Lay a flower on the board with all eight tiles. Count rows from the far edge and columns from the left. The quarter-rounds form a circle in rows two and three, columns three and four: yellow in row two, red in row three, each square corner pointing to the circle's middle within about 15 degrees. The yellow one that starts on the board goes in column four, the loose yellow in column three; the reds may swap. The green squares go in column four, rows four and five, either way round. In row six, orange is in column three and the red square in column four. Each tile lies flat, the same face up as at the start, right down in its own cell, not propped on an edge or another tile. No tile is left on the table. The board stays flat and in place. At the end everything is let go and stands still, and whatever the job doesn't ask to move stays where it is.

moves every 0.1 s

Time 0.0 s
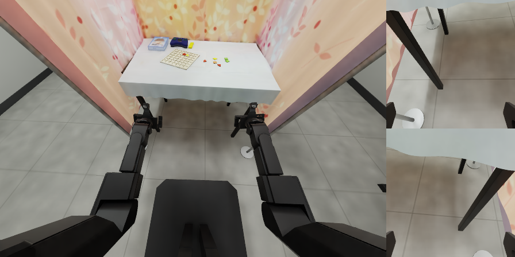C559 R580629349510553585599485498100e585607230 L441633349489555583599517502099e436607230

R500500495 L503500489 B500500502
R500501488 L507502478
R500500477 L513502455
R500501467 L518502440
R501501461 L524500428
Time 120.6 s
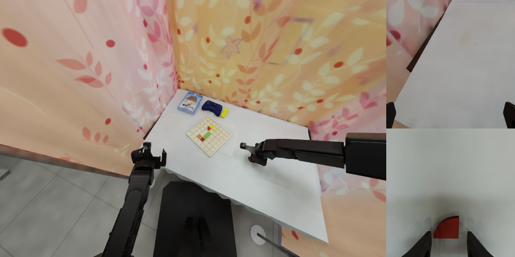C559 R585658291499600501546499589033e629549268 L450632297490555583599517501099e439598181

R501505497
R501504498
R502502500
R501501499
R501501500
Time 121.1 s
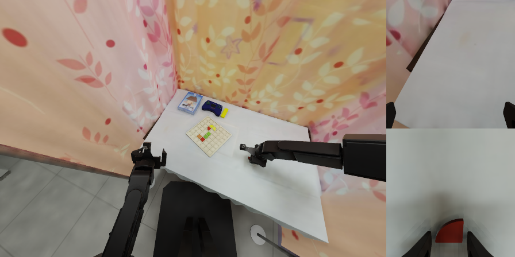C559 R586660290499600501546500589033e628550268 L450632297490555583599517501099e439598181

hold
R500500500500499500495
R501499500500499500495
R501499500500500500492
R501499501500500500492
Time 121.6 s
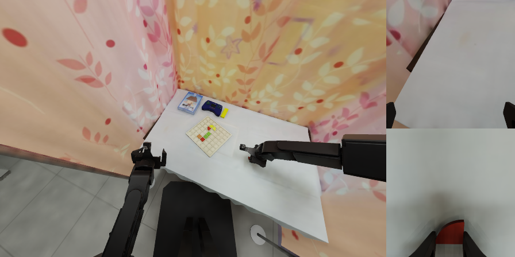C559 R586660290499600501546499589024e628551268 L450632297490555583599517501099e439598181

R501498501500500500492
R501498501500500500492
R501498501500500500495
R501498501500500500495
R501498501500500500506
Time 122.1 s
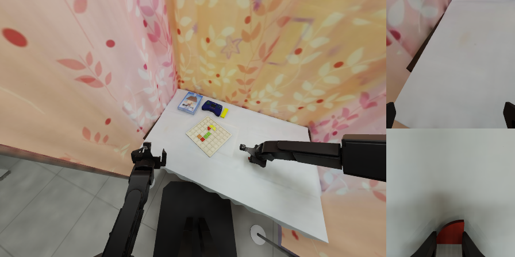C559 R586660290499600501545500589023e628550268 L450632297490555583599517501099e439598181

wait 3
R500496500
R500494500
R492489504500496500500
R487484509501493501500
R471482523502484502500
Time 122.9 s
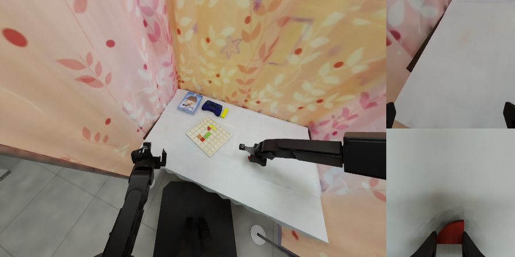C559 R584657291500600499538500592023e626549270 L450632297490555583599517501099e439598181

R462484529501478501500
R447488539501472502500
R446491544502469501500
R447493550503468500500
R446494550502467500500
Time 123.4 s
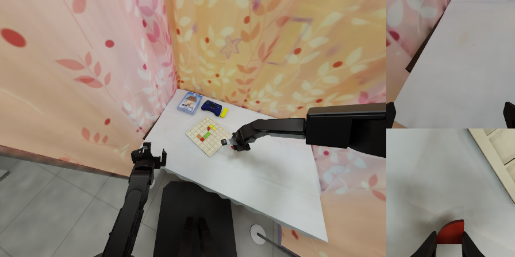C559 R558650310498600498483501599023e607546291 L449629298490555583599517501099e438595183

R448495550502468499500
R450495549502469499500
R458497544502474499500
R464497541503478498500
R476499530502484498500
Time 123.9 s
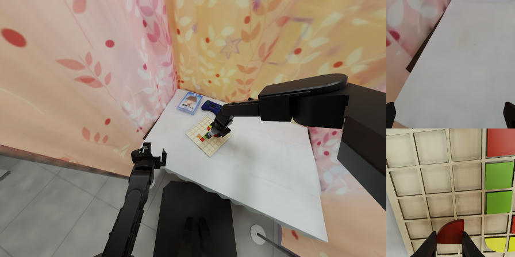C559 R536653327498600498437500578023e579545306 L450632297490555583599517501099e439598181

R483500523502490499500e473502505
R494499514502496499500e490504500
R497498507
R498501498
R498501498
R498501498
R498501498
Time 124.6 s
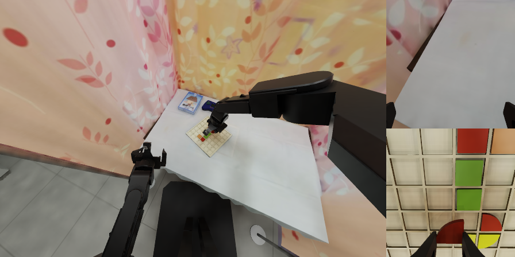C559 R534652333500600500432500573023e573545307 L450632297490555583599517501099e439598181

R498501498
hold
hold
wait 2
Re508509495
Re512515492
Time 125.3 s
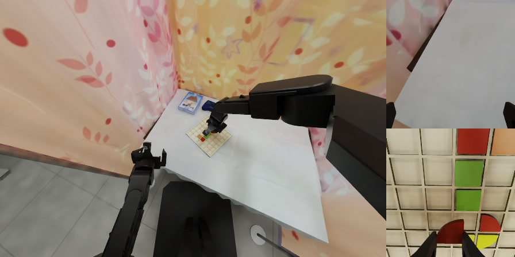C559 R533652333500600500432500573023e573547306 L450632297490555583599517501099e439598181

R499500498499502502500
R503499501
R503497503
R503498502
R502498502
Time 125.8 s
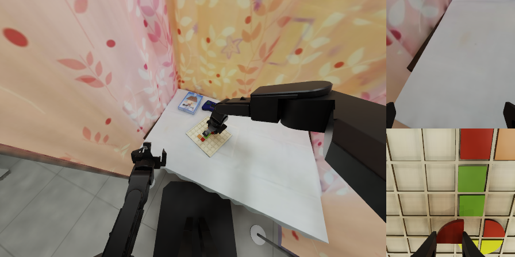C559 R534653332500600500432500573023e575549305 L450632297490555583599517501099e439598181

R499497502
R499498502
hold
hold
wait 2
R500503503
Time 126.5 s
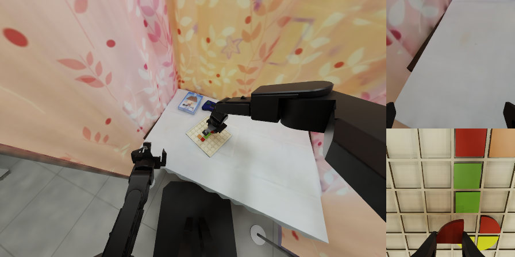C559 R534652333499600500432499573023e575549305 L450632297490555583599517501099e439598181

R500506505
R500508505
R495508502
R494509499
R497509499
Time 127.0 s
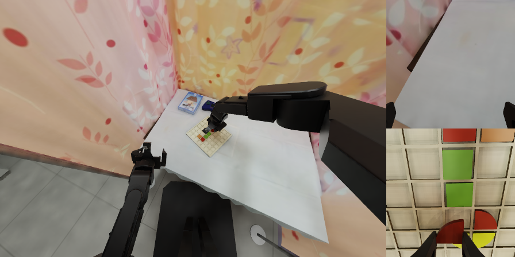C559 R534654337499600501433499574023e573550305 L450632297490555583599517501099e439598181

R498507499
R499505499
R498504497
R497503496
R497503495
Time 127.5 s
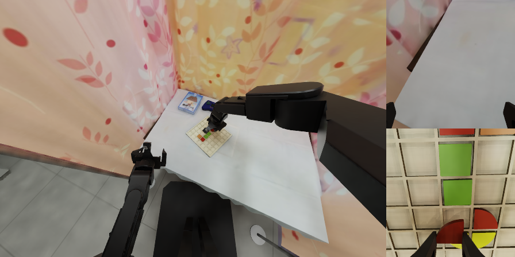C559 R535655338499600501433499575023e571550306 L450632297490555583599517501099e439598181

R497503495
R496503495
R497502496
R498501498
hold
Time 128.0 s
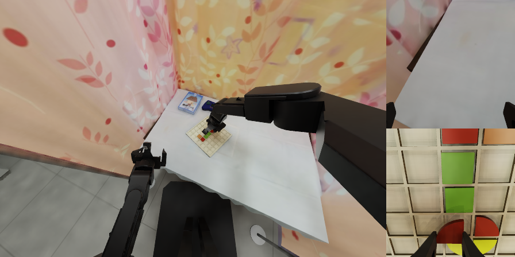C559 R534656336500600500433500574023e570551305 L450632297490555583599517501099e439598181

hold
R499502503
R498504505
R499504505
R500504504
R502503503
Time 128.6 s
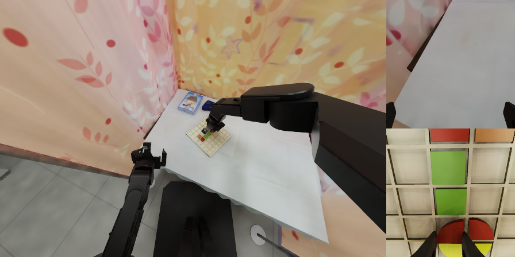C559 R533658338499600500433500574023e567552306 L450632297490555583599517501099e439598181

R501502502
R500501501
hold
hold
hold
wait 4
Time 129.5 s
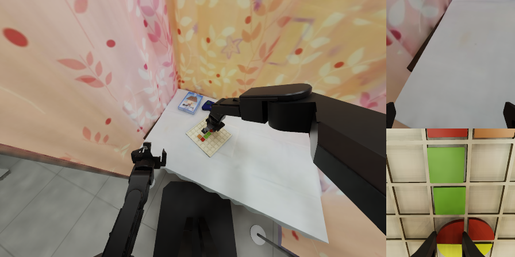C559 R533658339500600500433500574023e566552306 L450632297490555583599517501099e439598181

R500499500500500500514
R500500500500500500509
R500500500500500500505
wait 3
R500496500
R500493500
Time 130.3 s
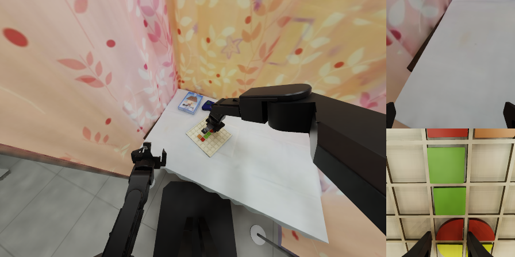C559 R533658339500600500433500574032e567552306 L450632297490555583599517501099e439598181

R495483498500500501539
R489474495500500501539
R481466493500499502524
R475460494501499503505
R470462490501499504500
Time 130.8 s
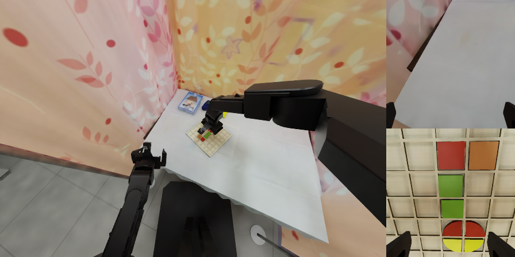C559 R527649333502600499433502574070e570549306 L450632297490555583599517501099e439598181

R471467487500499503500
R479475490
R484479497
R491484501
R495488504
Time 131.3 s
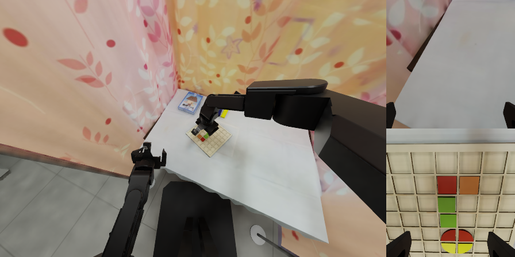C559 R519642328501600498432502574070e572548306 L450632297490555583599517501099e439598181

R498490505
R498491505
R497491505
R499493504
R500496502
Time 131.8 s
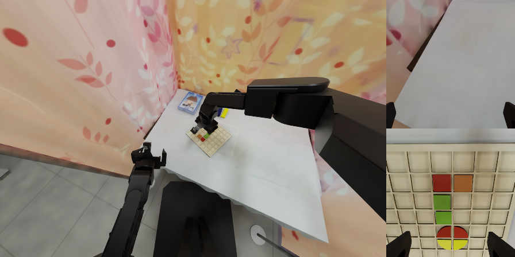C559 R518640329500600499432501573070e572547307 L450632297490555583599517501099e439598181

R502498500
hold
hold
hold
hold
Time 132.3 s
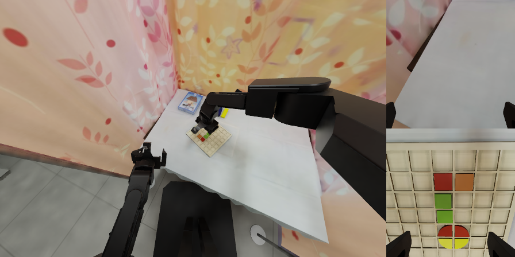C559 R519640329500600499432501574070e572547307 L450632297490555583599517501099e439598181

hold
hold
hold
hold
hold
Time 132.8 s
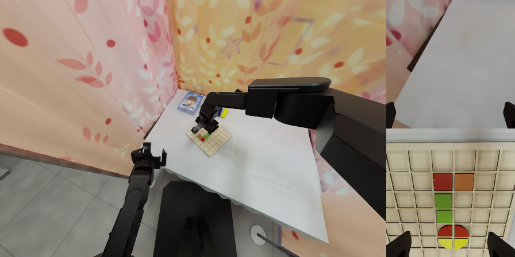C559 R519640329500600499432501574070e572547307 L450632297490555583599517501099e439598181

hold
hold
hold
hold
hold
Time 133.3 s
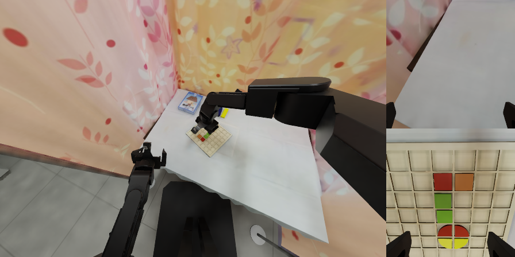C559 R519640329500600499432501574070e572547307 L450632297490555583599517501099e439598181

done
